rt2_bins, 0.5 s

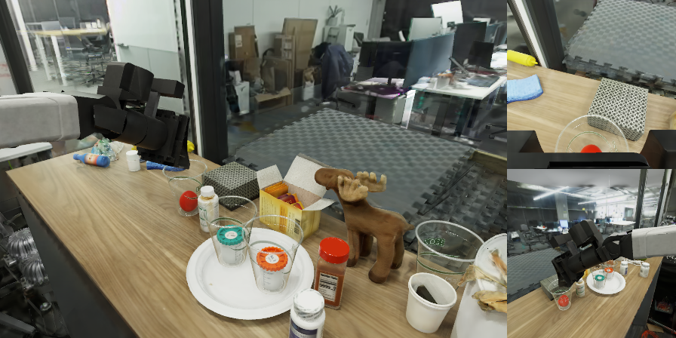R 638 208 129, 82 27 -51, 31 -95 0, 37. Camera 301 -334 426, 65 62 -45, 69 -72 0

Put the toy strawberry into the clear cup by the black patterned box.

0 60 73 154 117 162 111 38
